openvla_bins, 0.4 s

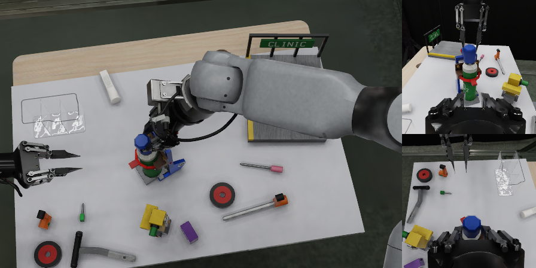R -115 17 1142, -48 36 80, -11 -93 35, 32. L -261 59 1142, 84 -1 54, 23 91 -34, 26. Camera 1270, 0 -35 -94

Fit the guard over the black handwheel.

128 128 128 128 132 140 1 128 128 128 128 128 128 75
